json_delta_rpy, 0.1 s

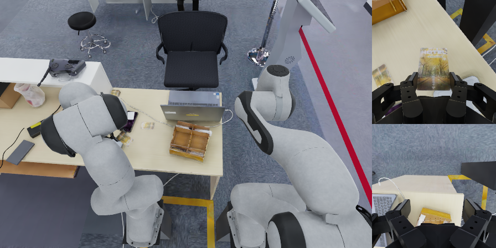R 338 -249 339, 4 -1 -100, -100 0 -4, 85. L 375 425 130, -12 -42 -90, -81 56 -15, 50. Camera -185 17 1130, 54 4 -84, 4 -100 -2

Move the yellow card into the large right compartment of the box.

{"left": {"position": {"x": 0.6, "y": -12.8, "z": 5.0}, "rotation": {"roll": 0.9, "pitch": -1.4, "yaw": -2.0}, "grip": 0.12}}
